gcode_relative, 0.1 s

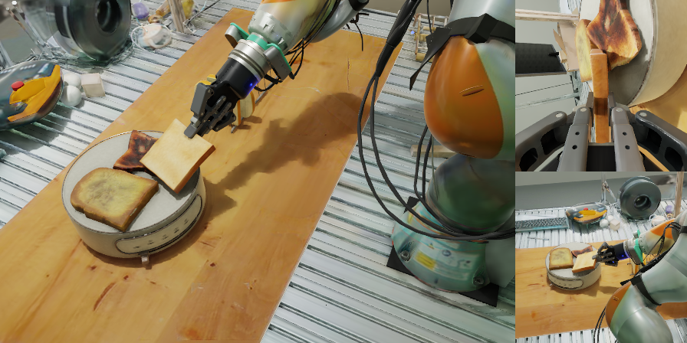R 513 58 154, 29 83 -47, -16 -44 -88, 18. Camera 99 568 744, 32 -59 -74, -90 -44 -4

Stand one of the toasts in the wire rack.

G91 G1 X0.5 Y-0.5 Z3.4 A-0.1 B-0.2 C0.0 S15.9
